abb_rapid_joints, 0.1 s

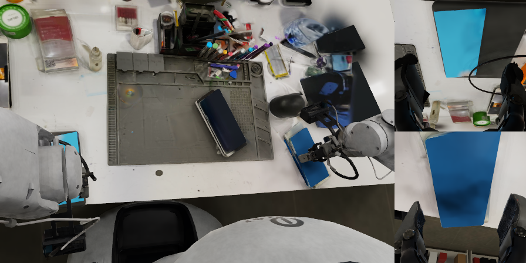R joints -13 -11 -16 -108 -11 15 56, 279 -382 48, 0 0 -100, 34 -94 1, 91. L joints -44 -59 85 -135 106 -22 -7, 210 272 124, 0 0 -100, -9 100 0, 89. Camera 154 199 856, 22 -28 -93, -6 -96 28
T_ROB_R: MoveAbsJ [-13.3,-11.0,-16.2,-108.1,-10.7,15.3,56.1], vmax, fine, tool0;
T_ROB_R: g_MoveTo 90.9;
T_ROB_L: MoveAbsJ [-43.5,-59.3,85.0,-134.9,105.7,-22.0,-7.1], vmax, fine, tool0;
T_ROB_L: g_MoveTo 88.7;

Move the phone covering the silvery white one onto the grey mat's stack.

T_ROB_R: MoveAbsJ [-14.3,-11.9,-16.7,-107.1,-10.5,15.3,54.9], vmax, fine, tool0;
T_ROB_R: g_MoveTo 91.8;
T_ROB_L: g_MoveTo 89.8;
